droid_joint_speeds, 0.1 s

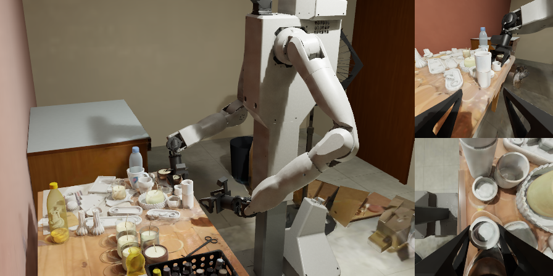R joints -7 -14 28 81 40 -17 69, 477 -19 32, 0 50 -87, 100 -1 0, 51. L joints -7 50 -41 -83 36 -36 26, 410 206 81, 57 -82 -11, -82 -57 -1, 77. Torso joints -100. Base. Camera 912 1786 958, -28 -90 -34, -95 30 0

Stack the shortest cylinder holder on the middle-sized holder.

[0.00, -0.01, -0.01, 0.03, -0.01, -0.01, 0.02, 0.91, 0.00, 0.00, 0.00, 0.00, 0.00, 0.00, 0.00, 0.13, 0.000, 0.000, 0.000, 0.00]
